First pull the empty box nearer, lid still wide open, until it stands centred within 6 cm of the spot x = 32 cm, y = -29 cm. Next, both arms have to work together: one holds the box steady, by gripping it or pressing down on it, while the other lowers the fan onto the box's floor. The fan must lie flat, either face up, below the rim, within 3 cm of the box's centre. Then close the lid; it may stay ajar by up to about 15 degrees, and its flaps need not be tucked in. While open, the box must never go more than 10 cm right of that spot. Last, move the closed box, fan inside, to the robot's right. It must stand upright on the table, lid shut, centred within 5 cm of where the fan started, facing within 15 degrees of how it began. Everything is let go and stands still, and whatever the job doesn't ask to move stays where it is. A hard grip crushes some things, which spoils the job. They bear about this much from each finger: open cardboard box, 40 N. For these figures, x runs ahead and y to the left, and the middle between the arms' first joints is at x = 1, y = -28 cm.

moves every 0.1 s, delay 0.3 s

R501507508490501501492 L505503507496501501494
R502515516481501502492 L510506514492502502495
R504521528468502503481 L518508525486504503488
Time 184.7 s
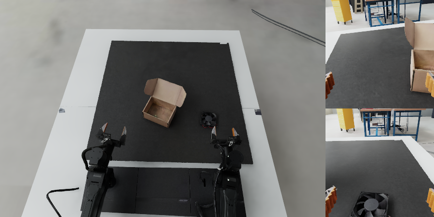C562 R576709333504509600600503495089 L438706335518504598598507481089

R506512536466503503485 L522496532488505503491
R508507543464504502477 L524485538491505502486
R508512544462504502485 L524482541492504502490
R507521540458504503478 L525485541491505502486
R506528534454504504485 L525492541489505502491
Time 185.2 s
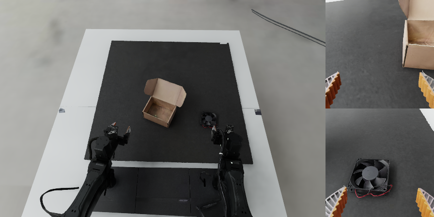C562 R577722343504554584599506492062 L445718343524534591596505473073

R505532529451504505478 L526498539486505502486
R504535524448504505485 L527507535482506503490
R501531511454504504485 L523509526483505502491
R499524498461503503493 L518509517485505501500
R496512482473502502500 L511508505490503500500
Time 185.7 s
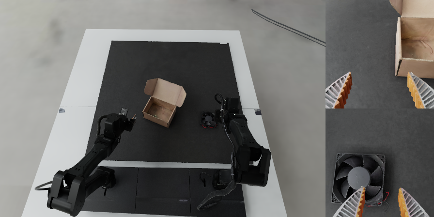C562 R581733365503591540599504485027 L455718360527553580594503466050

R495502480483501501500 L507505500494502500500
R495499481490501501500 L505502497497502500500
R496498488493500500500 L505500499
R497497493496500500500 L505498500
R497496496 L505497501
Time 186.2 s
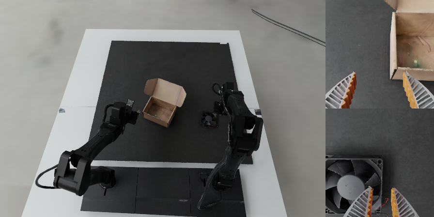C562 R581739366501599511598501481020 L458720364528563573593501463046

R497497497 L504497501
R498498498 L503498501
hold
hold
hold
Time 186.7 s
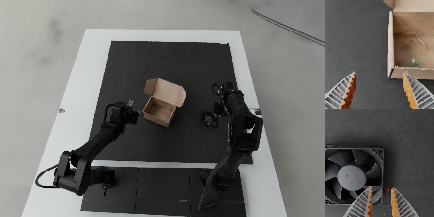C562 R580738365501600508598501481020 L459720364530563572593500462046

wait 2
R500507499 L505503508499500500500
R500513497 L511507517
R500523493500501500500 L520512529497500501500
R499532489 L524514537497500501500
R500531492 L526512543499499501494
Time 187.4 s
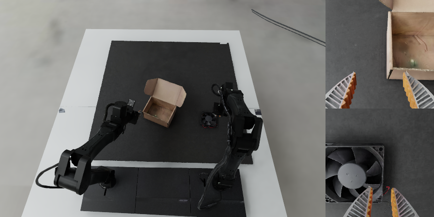C562 R580739365501600508598501481020 L461721366530564570592499461046

R500525498 L525512544500498501494
R501522503 L518516536501498501492
R501521502 L512519529501498501494
R501520500 L505522520502498501490
R500518498 L503523517502498501493
